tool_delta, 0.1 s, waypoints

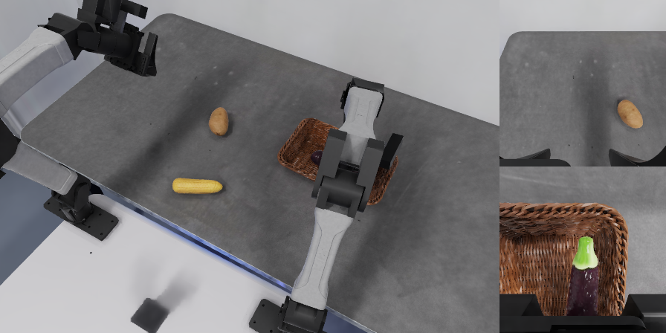R 225 817 596, 13 98 -12, -52 -3 -85, 28. L -275 653 784, 35 67 65, 87 2 -49, 74. Camera 895, 0 81 59, 100 0 0

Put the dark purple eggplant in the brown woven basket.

R498482512505499505472 L500500500
